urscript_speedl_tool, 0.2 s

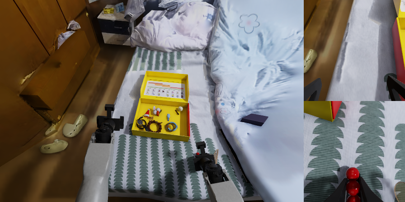R 250 847 255, -1 80 59, 98 -10 15, 18. L -226 720 430, -7 61 79, 99 11 1, 89. Base. Camera 876, -1 80 60, 100 1 0

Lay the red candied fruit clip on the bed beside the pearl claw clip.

speedl(in_tool([-0.007, -0.001, 0.001, 0.00, -0.03, 0.00]), a=5) # right
rq_move(159) # right
speedl(in_tool([0.000, 0.000, 0.000, 0.00, 0.00, 0.00]), a=5) # left
rq_move(3) # left
set_base([0.000, 0.000, 0.00])
